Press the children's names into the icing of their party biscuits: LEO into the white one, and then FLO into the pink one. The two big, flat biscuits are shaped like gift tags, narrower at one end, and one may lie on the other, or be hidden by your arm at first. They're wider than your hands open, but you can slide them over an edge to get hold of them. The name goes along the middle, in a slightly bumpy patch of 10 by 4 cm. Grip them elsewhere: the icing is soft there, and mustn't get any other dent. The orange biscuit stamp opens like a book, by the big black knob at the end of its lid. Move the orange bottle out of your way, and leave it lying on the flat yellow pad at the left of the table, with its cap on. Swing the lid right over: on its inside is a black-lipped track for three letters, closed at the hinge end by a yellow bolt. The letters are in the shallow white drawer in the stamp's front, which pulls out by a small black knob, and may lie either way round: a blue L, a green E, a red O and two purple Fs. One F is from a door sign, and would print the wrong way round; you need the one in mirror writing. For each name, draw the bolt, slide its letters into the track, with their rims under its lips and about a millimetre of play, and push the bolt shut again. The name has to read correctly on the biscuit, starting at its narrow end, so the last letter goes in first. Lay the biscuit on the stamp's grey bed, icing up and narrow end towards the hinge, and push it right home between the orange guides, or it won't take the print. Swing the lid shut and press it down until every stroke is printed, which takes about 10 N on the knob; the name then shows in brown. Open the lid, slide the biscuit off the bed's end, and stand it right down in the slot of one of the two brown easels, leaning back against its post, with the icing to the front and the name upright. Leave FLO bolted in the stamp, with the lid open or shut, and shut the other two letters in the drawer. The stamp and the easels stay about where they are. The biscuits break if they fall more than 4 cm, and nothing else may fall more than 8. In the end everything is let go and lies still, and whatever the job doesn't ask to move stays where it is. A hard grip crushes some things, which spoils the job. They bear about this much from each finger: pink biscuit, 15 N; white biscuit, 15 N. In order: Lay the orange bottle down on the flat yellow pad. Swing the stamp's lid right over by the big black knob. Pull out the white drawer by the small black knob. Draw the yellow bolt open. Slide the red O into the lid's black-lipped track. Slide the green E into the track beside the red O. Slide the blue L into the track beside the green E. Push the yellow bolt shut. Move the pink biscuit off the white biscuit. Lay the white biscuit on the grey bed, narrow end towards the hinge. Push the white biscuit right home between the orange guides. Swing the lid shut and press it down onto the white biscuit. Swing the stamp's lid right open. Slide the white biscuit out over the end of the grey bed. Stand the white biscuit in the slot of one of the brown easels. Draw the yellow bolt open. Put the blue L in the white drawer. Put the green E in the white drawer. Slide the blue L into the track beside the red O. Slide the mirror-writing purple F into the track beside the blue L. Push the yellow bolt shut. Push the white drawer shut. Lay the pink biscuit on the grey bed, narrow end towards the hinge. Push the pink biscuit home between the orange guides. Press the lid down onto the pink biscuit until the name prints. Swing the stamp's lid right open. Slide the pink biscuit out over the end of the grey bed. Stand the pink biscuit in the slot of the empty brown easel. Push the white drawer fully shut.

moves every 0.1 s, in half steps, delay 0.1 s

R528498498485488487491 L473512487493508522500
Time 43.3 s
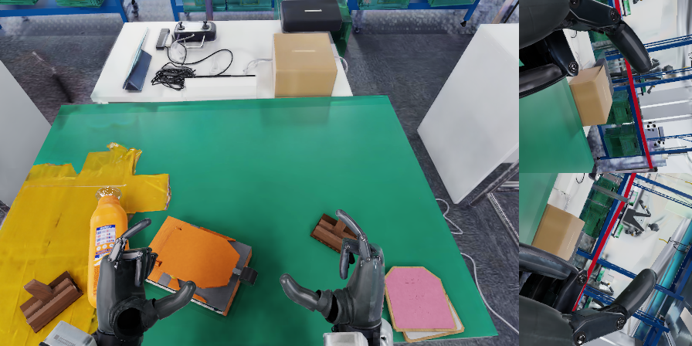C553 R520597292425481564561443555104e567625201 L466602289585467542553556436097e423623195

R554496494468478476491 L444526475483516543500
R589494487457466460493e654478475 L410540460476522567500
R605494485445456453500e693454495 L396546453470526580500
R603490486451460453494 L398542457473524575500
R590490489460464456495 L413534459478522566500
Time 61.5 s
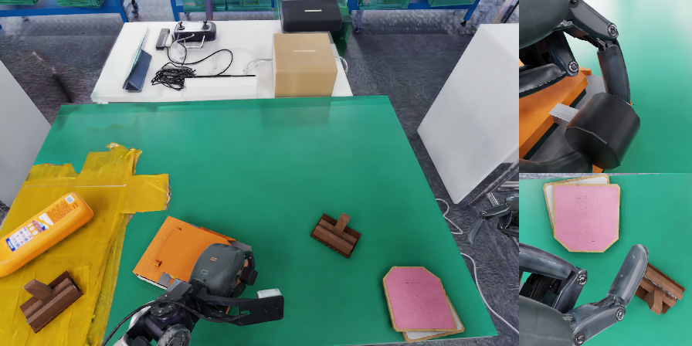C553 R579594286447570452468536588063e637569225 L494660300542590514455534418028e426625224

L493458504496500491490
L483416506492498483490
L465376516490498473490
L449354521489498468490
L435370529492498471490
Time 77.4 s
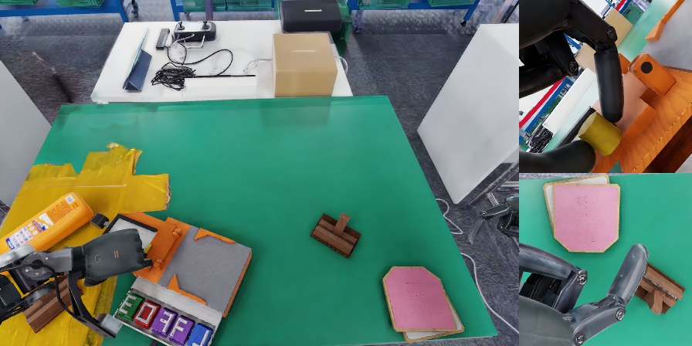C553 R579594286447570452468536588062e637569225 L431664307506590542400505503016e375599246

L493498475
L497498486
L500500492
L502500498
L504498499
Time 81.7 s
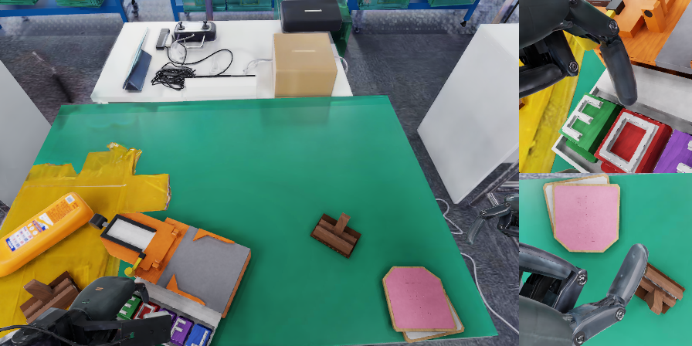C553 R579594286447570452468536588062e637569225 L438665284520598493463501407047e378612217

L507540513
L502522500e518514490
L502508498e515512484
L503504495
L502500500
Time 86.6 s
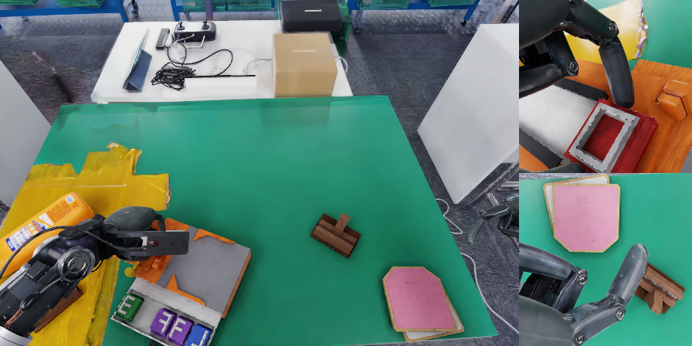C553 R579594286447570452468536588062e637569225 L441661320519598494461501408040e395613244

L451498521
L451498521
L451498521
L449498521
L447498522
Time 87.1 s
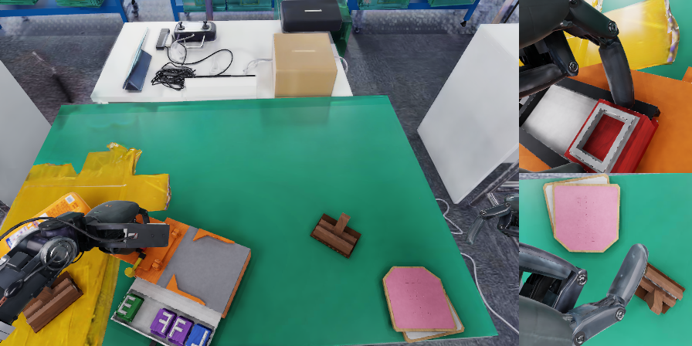C553 R579594286447570452468536588062e637569225 L429661325519598493461501408040e391610246

L449498521
L451498521
L453498520
L455496520
L459496519
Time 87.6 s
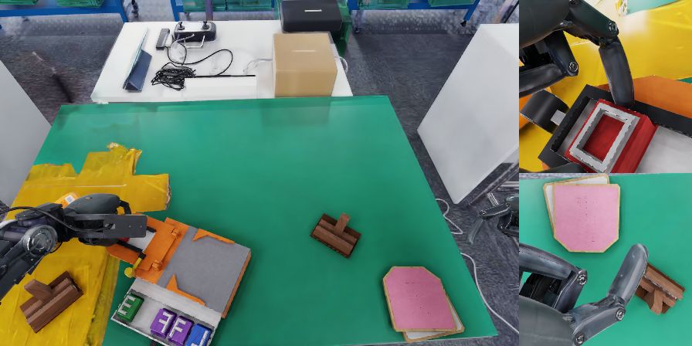C553 R579594286447570452468536588062e637569225 L418661330519598493461501408040e388607249

L472496514
L483498508
L495498503
L500498502
hold
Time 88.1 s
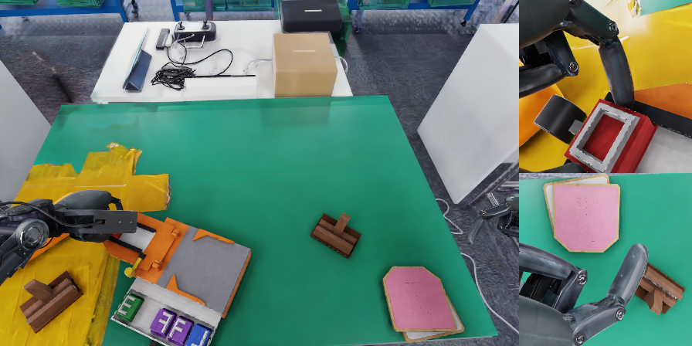C553 R579594286447570452468536588062e637569225 L414661331519598493462501408040e387605250

hold
L500498500500500500514
L500498500500500500513
L500498500500500500509
hold
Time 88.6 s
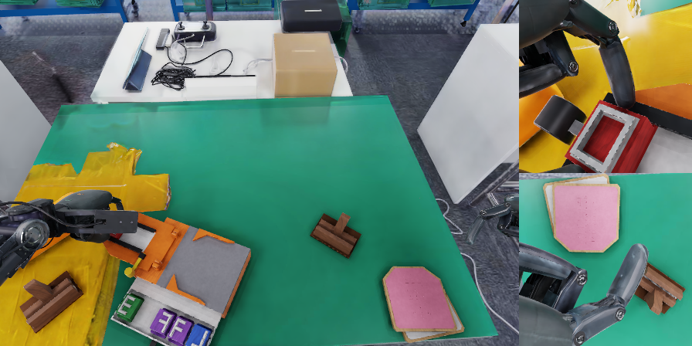C553 R579594286447570452468536588062e637569225 L415661331519598493461501408043e386605250

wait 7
L500480500
L500460500
L504432489
L507412476
L520404432503502505500
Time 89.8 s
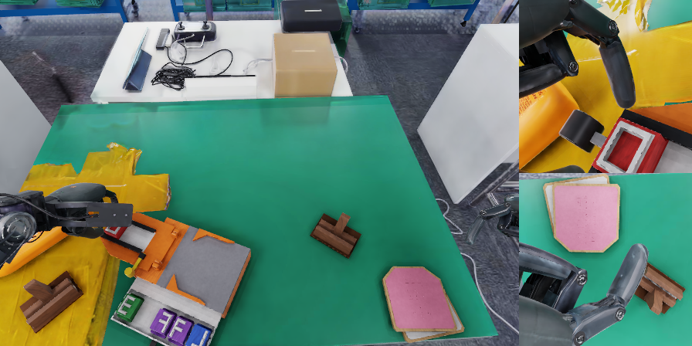C553 R579594286447570452468536588062e637569225 L415647329518598493462500408043e382605245

L532406395506500511500
L539450379506502509505
L538490381504502507505
L536532384500500508505
L534550392502500508500e523540399
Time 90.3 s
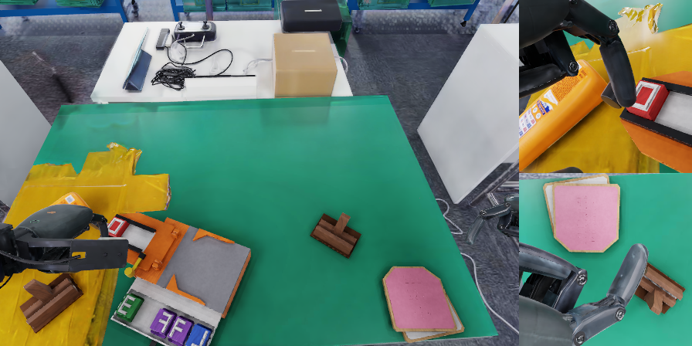C553 R579594286447570452468536588062e637569225 L424636301510600498463502407045e377609227

L528580412e531538405
L526598431
L517612453
L511616467496502501500
L506580480e527516476
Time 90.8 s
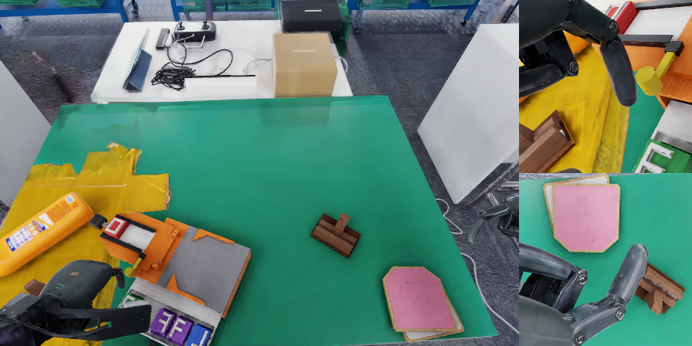C553 R579594286447570452468536588062e637569225 L428660287507600499462502407046e381615211

L505544487e527516482
L504510499
L500492502
L501490504
L500498502
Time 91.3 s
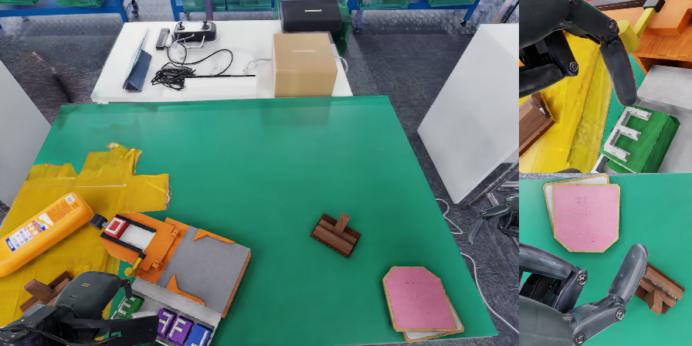C553 R579594286447570452468536588062e637569225 L429664286507600498462501408046e385617209

hold
hold
L505522515
L510544528500498502500
L510536516
L504522499
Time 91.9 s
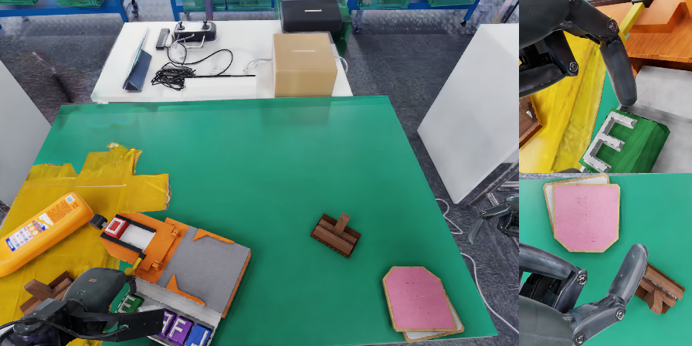C553 R579594286447570452468536588062e637569225 L429670289506600498463501407046e386618211

L501510496
L503506493
L503502495
L503500497
hold
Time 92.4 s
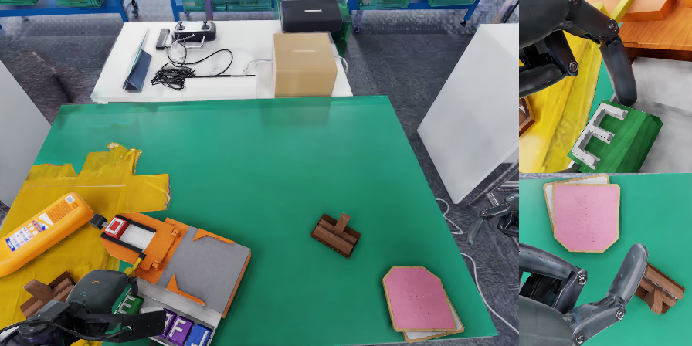C553 R579594286447570452468536588062e637569225 L429671289506600498463501407046e387618211

hold
L502500498500500498460
L502500498500500498460
L500500500500500500464
L500500502500500500464
L500500500500500500465
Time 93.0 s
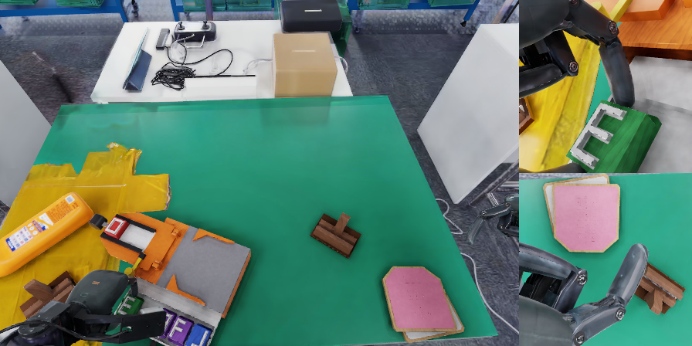C553 R579594286447570452468536588062e637569225 L430671289507600498463501407040e387618211

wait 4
L500484500
L500468500
L484454499
L472450496502496500490
L439480493502448502490
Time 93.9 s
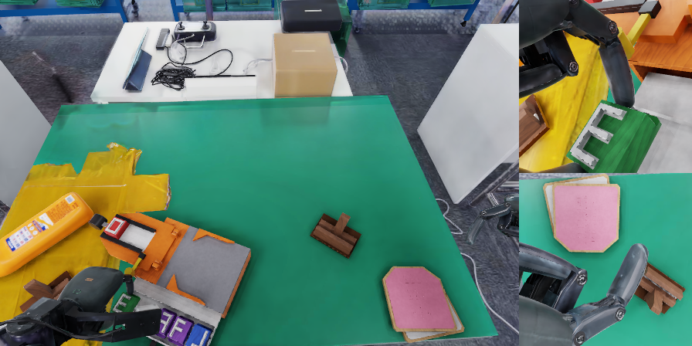C553 R579594286447570452468536588062e637569225 L427663288507600498464501407040e388618208

L413512486500402500490
L421542474497414497490e603534427
L430552478498440498490e594526453
L458556487498466498490
L482552494498488498490
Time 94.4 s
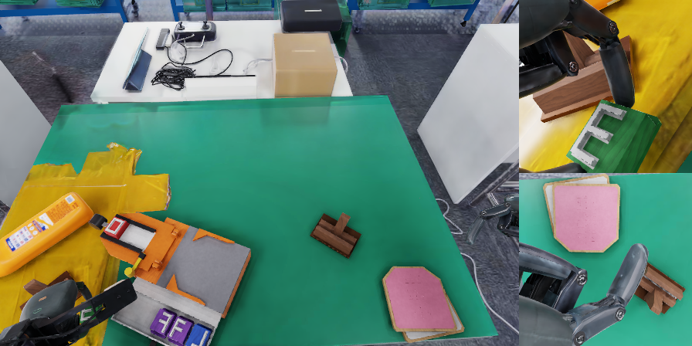C553 R579594286447570452468536588062e637569225 L409671285506600503525501403040e402622197

L498532498
L502510502e541508499
L503500503e548510496
hold
hold
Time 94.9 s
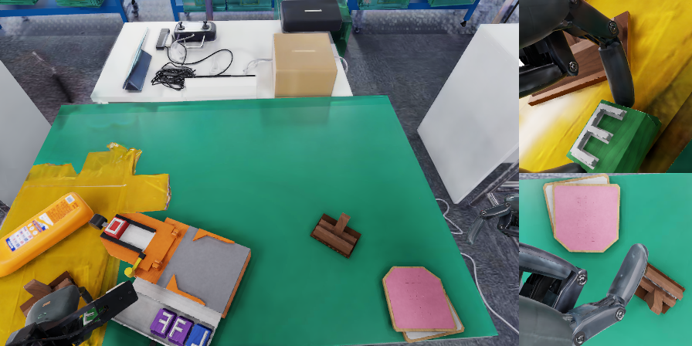C553 R579594286447570452468536588062e637569225 L408675285507600502526500403040e408624196

Le512502497
L502500500500500500515e512502497
L502500500502500500515
L500500500500500502511
hold
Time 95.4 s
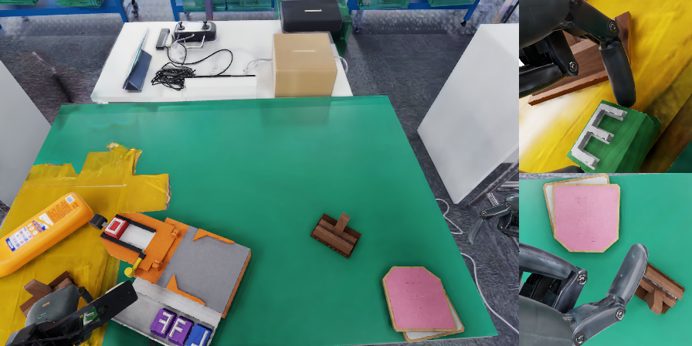C553 R579594286447570452468536588062e637569225 L409676285506600502526501403045e410624196

hold
hold
hold
hold
hold
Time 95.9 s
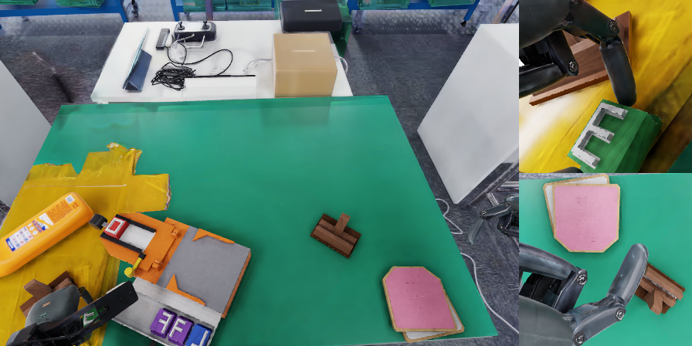C553 R579594286447570452468536588062e637569225 L409675285506600502526501403045e410624196

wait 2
L500482500
L500464500
L498464498502510498500
L495472497500520498500e497498495
L489488496498562498500e428484505
L495498497499600494500
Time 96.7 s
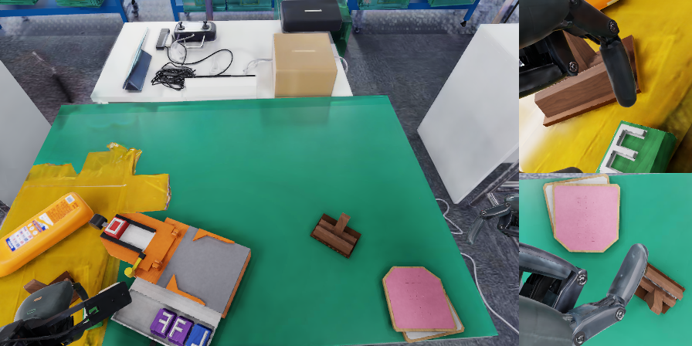C553 R579594286447570452468536588062e637569225 L410668285510599501502501400045e403622198

L481504496498592500500
L483506498496574501500
L489504498498568500500
L485502499498568500500
L487504499498568500500
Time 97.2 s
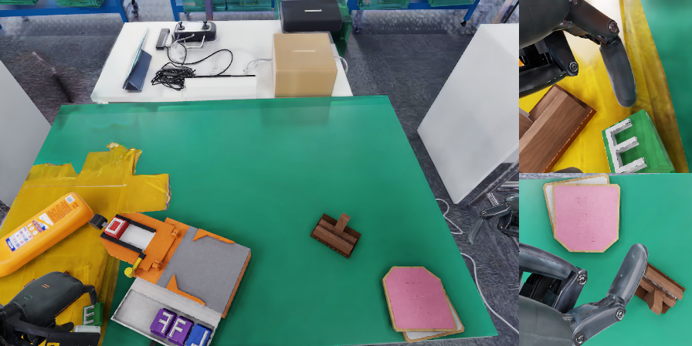C553 R579594286447570452468536588062e637569225 L408669284510599492433500426045e377611210

L486502503500566500500
L490502502498564500500e446438590
L488502503498560500500e435404614
L480502500498544502500e451408603
L478500501499532504500e473426582
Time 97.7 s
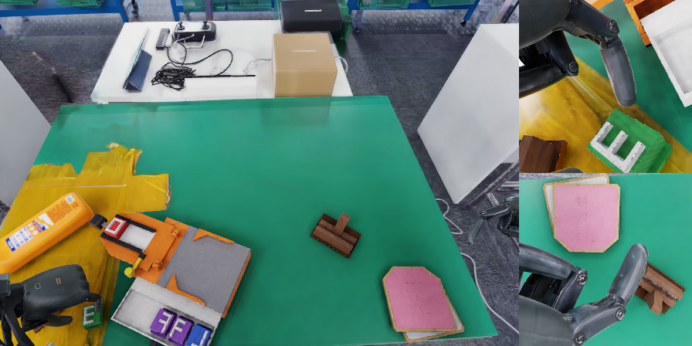C553 R579594286447570452468536588062e637569225 L408669284508599487405503469045e367599228

L480500502499514504500e487458544
L489500504501500504500
L496502499
L496500499
L495502497
